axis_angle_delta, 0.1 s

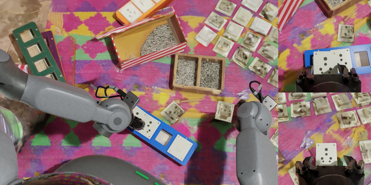R 616 -182 55, 40 -9 -91, -21 -98 0, 83. L 350 169 99, 27 -3 -96, -8 -100 0, 64. Camera 118 -9 1304, 25 17 -95, 55 -83 0

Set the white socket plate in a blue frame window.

right position: 0.0 0.0 0.0; rotation: -0.85 0.38 0.36 0.1; gripper: 8.3
left position: 0.4 0.7 -0.3; rotation: 0.03 -0.01 1.00 4.6; gripper: 3.8
